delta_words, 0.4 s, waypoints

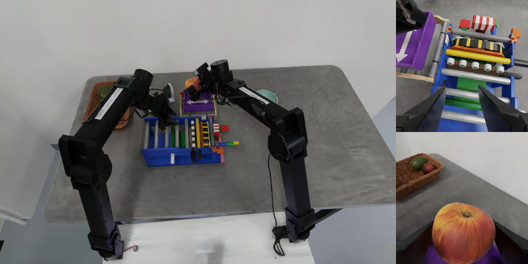R -27 672 694, -64 51 57, 67 0 75, 74. L -97 676 525, 60 79 13, 22 -1 -97, 41. Camera 865, -1 82 57, 100 1 0

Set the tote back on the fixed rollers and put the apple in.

R right 43 up 39 near 29 tipaway 0 close 41 L right 1 up 16 away 24 tipnear 1 ccw 16 tipleft 7 close 1
